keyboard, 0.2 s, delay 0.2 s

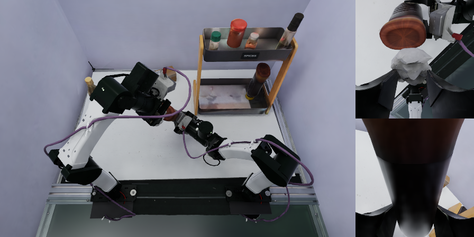R 6 789 474, -72 7 69, 58 -49 65, 54. L -78 610 374, 42 82 39, 69 -1 -73, 49. Camera 949, 0 86 51, 100 0 0

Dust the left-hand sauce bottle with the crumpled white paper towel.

R> d20 w4 k1 e3 j2 x40 L> a9 f24 w7 k2 q2 j1 x43
